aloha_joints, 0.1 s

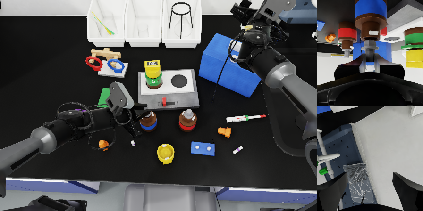R joints 20 105 -85 -83 39 112, 530 -250 281, 91 -34 -25, 40 87 29, 85. L joints -17 84 -34 81 -34 -56, 294 85 118, 47 -72 -51, 83 55 0, 15. Camera -9 4 697, 48 6 -87, 4 -100 -4
[-0.291, 1.468, -0.586, 1.409, -0.593, -0.972, 0.18, 0.352, 1.824, -1.476, -1.454, 0.681, 1.955, 1.00]

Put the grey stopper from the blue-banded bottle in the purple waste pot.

[-0.291, 1.458, -0.597, 1.406, -0.583, -0.971, 0.00, 0.352, 1.824, -1.476, -1.454, 0.681, 1.955, 1.00]
